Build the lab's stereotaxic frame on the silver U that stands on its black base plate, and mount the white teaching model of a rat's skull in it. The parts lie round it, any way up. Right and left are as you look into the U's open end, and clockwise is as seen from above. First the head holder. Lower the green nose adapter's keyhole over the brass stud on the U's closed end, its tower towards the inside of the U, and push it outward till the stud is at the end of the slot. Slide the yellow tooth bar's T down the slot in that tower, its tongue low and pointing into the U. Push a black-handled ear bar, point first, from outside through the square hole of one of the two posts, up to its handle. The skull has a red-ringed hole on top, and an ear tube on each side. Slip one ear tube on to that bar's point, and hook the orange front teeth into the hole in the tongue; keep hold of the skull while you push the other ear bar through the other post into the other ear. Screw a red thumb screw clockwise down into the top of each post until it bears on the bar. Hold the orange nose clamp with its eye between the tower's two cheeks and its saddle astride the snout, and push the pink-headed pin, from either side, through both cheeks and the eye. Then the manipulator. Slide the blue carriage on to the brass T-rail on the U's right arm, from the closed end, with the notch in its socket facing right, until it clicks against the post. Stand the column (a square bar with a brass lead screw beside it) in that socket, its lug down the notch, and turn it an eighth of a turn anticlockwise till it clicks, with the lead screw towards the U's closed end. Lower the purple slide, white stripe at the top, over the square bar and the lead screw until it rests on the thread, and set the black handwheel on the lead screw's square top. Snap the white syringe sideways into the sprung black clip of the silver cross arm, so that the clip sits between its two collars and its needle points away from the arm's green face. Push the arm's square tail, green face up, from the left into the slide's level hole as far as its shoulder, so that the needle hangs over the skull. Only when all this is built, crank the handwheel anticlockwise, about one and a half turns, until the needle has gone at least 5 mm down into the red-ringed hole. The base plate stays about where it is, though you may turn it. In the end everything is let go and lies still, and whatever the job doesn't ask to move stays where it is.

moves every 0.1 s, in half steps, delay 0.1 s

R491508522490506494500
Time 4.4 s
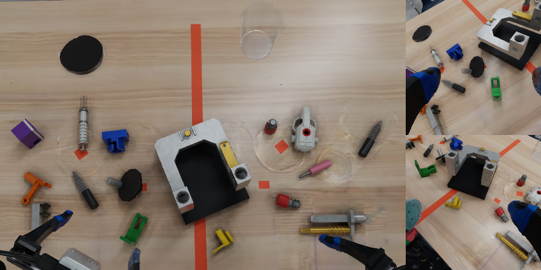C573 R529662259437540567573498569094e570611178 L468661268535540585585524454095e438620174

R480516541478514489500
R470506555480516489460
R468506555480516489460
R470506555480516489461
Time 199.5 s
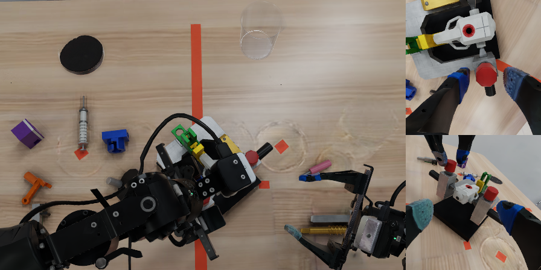C573 R530670280405501531529470591069e578627231 L501677280531592526546509412035e437631245

L502500498504462494500
L504500496504464492500
L504500494502464492500
L504500496502462494500
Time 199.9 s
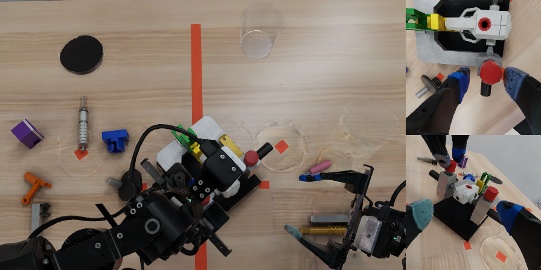C573 R530670280405501531529470591069e578627231 L500678281524590536570510429035e438634242

L506500498502464494500
L506500496502464494500
L502500496502464494500e530530465
L504502496502466494500e536534458
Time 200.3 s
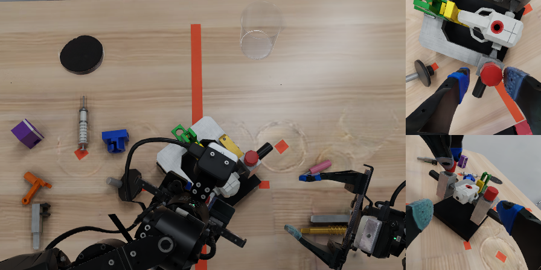C573 R530670280405501531529470591069e578627231 L499677282516588545587510451035e442637239

L504504492500464492500
L504502494502464492500
L502504496502466494500e557530438
L502508490498466494500
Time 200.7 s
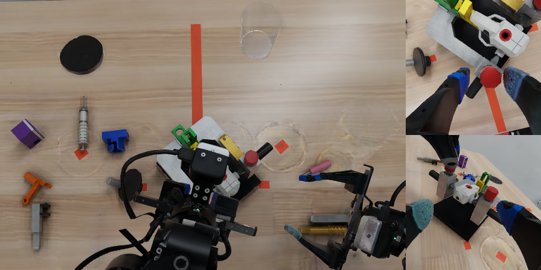C573 R530670280405501531529470591069e578627231 L499677283507585552596507475035e449643231

L502508490496466494500
L502504494498466494500e567510441
L504504492498480496500e544506460
L504506490
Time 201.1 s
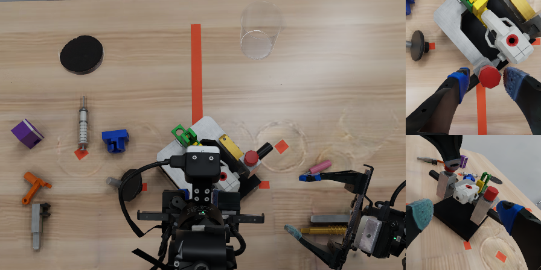C573 R530670280405501531529470591069e578627231 L499677282498585553600504497035e461646220

L500502498500500500465
L500500500502500500465
L500500502502500500478
L502500500500502500478
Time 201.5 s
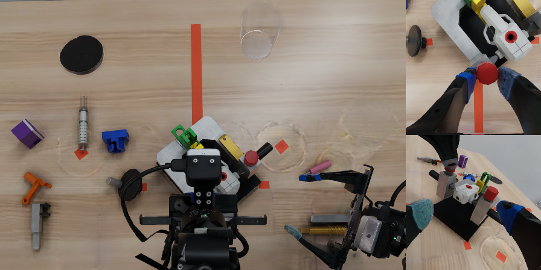C573 R530670280405501531529470591069e578627231 L500678282498585552600503499022e462646219

L500500502500502500478
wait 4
L502500500500516498490
L502500500500532498490
L504500500500540500490e478500493
L502500500500540500490e478500497
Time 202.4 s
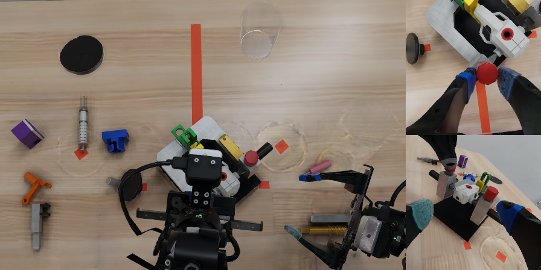C573 R530670280405501531529470591069e578627231 L500678281506585552599503484022e459646219

L502500500502538498490
L502500502502538500490
L502500500500540500490
L502500500500540500490
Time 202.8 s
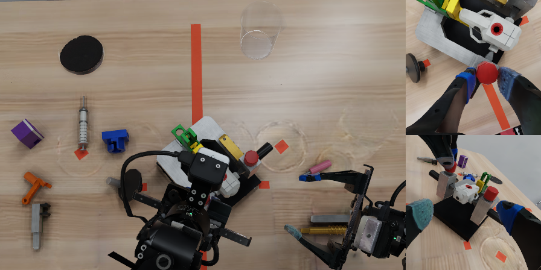C573 R530670280405501531529470591069e578627231 L500678281520585548590503457022e454646219

L502500500500538500490
L502500500500538500490e463488526
L502500500500540500490e463486528
L502500500500542500490
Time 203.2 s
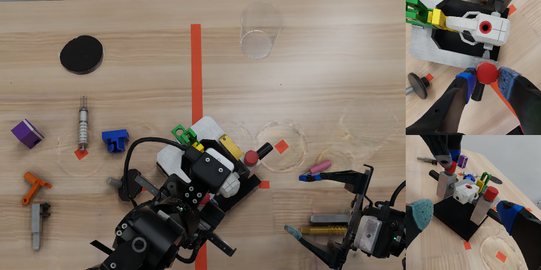C573 R530670280405501531529470591069e578627231 L501678281532585541575503434022e447644223

L502500500500540500490
L502500500500538500490
L502500500502538500490
L504500500500540498490
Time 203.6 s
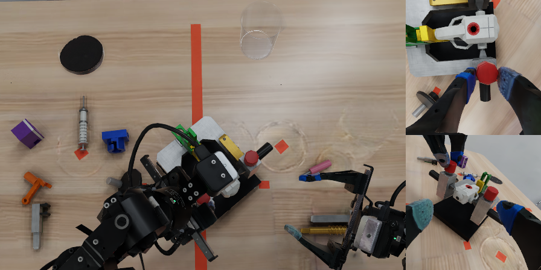C573 R530670280405501531529470591069e578627231 L501678280542586530553504415022e442641228

L502500500500540498490
L500500500500540500490
L502500500500538500490
L502500500500538500490
